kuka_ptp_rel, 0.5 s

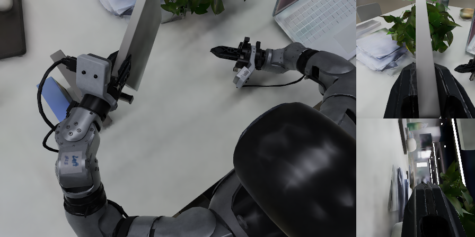R joints -34 -55 56 40 -42 -38 -55, 325 -172 94, 73 68 2, 2 -6 100, 0. L joints -56 58 -3 -14 -66 58 -24, 346 64 297, 54 -81 -21, -83 -56 2, 18. Camera 90 121 771, 20 -14 -97, -59 -81 0

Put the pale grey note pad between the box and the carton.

L: PTP_REL {A1 3.26, A2 -2.78, A3 9.37, A4 -3.38, A5 -7.39, A6 8.10, A7 31.64}
L: GRIP(0.0)
